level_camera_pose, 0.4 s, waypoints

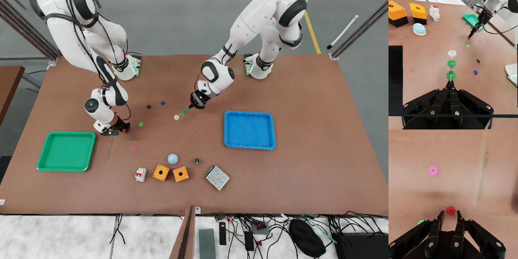R -489 1009 361, -1 100 -2, -100 -1 -10, 38. L -35 932 496, -64 75 -15, -61 -38 70, 2. Camera 1043, -1 94 34, 100 1 0
R378752340499600498400499490038 L491733374436575485439462570002

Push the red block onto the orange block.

R378755340500600500400500500038 L491733374436575486439462570000
